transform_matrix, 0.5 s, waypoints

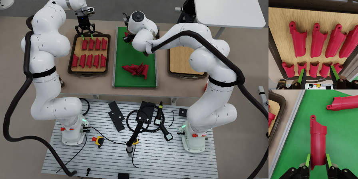R 578 41 103, 30 12 -95, 39 -92 0, 36. L 587 363 113, -46 -10 -88, 22 -97 0, 57. Camera -274 3 1085, 42 0 -91, 4 -100 1
right matrix: 0.871 0.393 0.295 0.578 0.373 -0.920 0.124 0.041 0.320 0.003 -0.947 0.103; gripper: 0.036
left matrix: 0.859 0.225 -0.460 0.587 0.199 -0.974 -0.104 0.363 -0.472 -0.003 -0.882 0.113; gripper: 0.057

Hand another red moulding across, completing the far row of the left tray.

right matrix: 0.593 0.799 0.105 0.508 0.765 -0.599 0.237 0.036 0.252 -0.060 -0.966 0.175; gripper: 0.000
left matrix: 0.573 0.742 -0.347 0.533 0.665 -0.669 -0.332 0.216 -0.479 -0.040 -0.877 0.200
